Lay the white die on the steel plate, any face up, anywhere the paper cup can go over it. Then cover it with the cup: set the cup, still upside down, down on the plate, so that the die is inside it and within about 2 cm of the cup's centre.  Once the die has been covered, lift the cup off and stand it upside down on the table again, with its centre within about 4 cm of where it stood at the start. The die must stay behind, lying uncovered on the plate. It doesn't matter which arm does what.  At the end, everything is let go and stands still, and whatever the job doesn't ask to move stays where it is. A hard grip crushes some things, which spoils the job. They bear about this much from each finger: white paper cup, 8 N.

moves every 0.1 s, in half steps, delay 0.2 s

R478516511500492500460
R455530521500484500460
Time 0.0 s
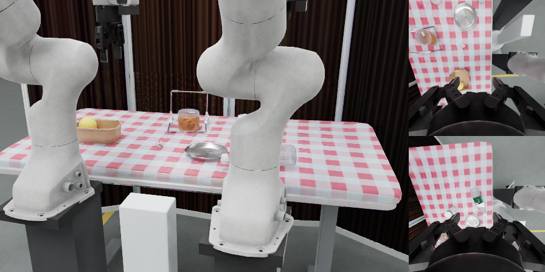C520 R550550540502600503474503404085e519468423 L430555569499600496474496403085e398468458

R420556537498476500463
R390578551498472502473
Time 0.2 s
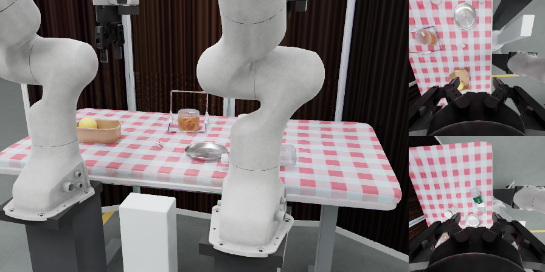C520 R549550540502600503475504403077e519468423 L430555569499600496474496403085e398468458

R375596556496470503483
R371602559496472503493
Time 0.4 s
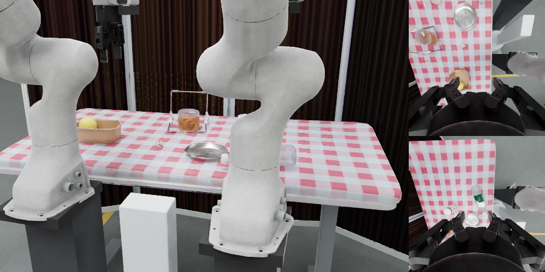C520 R542554544503600504482504402052e520467425 L430555569499600496474496403085e398468458

R371602559496474503500
R373600558496476503500
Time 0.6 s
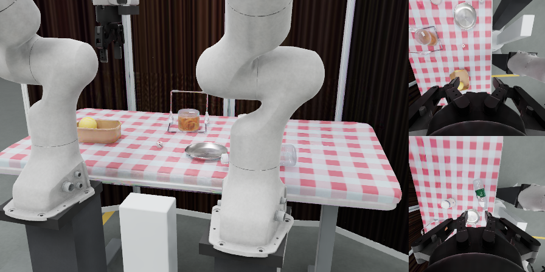C520 R533560548502600503491504400045e522465430 L430555569499600496474496403085e398468458

R371600559496476503500
R371598561495476503500
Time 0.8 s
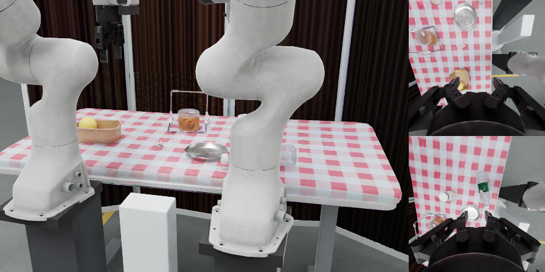C520 R526565551502600503497504400045e523463435 L430555569499600496474496403085e398468458

R368596565495476503500
R367594570495478505500
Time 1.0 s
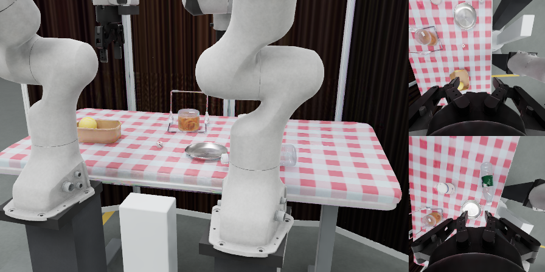C520 R515573555503600503506503400045e523461445 L430555569499600496474496403085e398468458

R368596572495478505500
R370598571495476503500
